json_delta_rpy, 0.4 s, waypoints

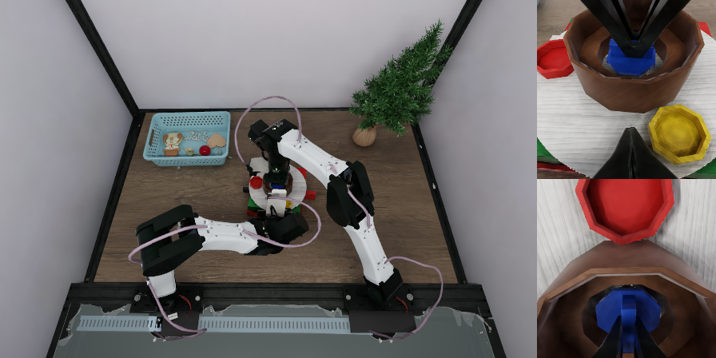R 343 -21 98, 1 -2 -100, 98 -19 1, 7. L 265 -11 84, 86 -5 -51, -7 -100 -1, 0. Camera -168 -8 952, 52 2 -85, 0 -100 -2

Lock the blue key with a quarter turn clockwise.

{"right": {"position": {"x": 0.1, "y": 0.0, "z": -5.3}, "rotation": {"roll": 0.2, "pitch": 0.3, "yaw": 0.1}, "grip": 0.00}}
